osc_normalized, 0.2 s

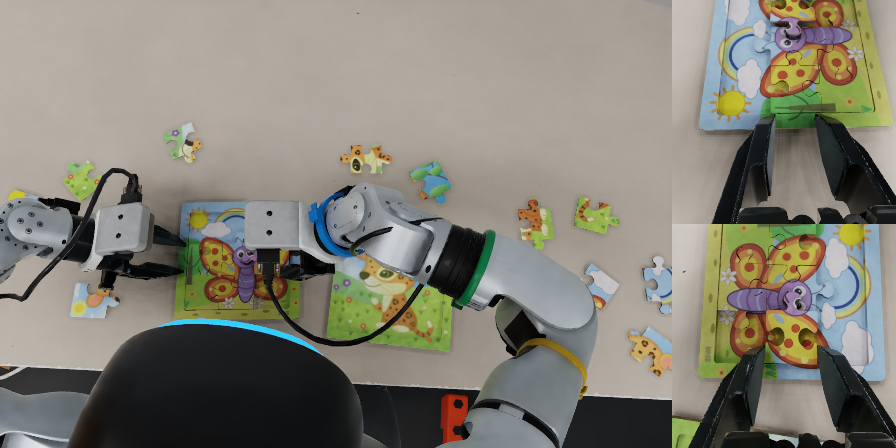R 229 42 20, -10 56 -82, 99 17 0, 39. L 210 171 16, 11 -74 -67, -99 -15 0, 29. Camera 64 -44 672, 31 4 -95, 14 -99 0

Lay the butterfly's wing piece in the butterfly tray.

[0.000, 0.000, 0.000, 0.000, 0.000, 0.000, -0.32, 0.000, 0.000, 0.000, 0.001, -0.007, 0.000, 0.28]
